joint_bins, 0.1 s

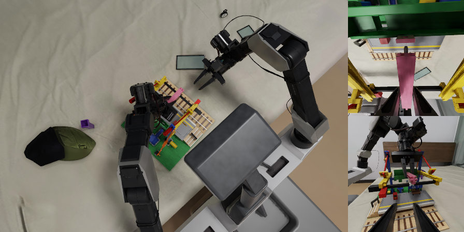R joints -1 118 -65 5 70 -77, 375 -176 165, 8 94 -34, 100 -8 0, 26. L joints -38 132 -115 30 -19 -133, 398 -56 176, 5 -67 -74, 100 7 0, 18. Camera 207 104 1060, 15 -14 -98, -67 -74 0

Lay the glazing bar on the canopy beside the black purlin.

128 128 128 128 128 128 68 129 127 132 126 127 129 0
